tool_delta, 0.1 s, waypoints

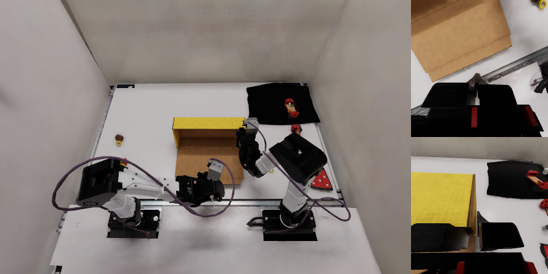R 158 868 583, 1 21 98, 100 0 -1, 8. L -4 880 323, 31 71 63, 90 -1 -43, 0. Camera 946, -2 84 54, 100 2 0

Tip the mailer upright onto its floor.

R499500500501500500492 L489498515501500501500
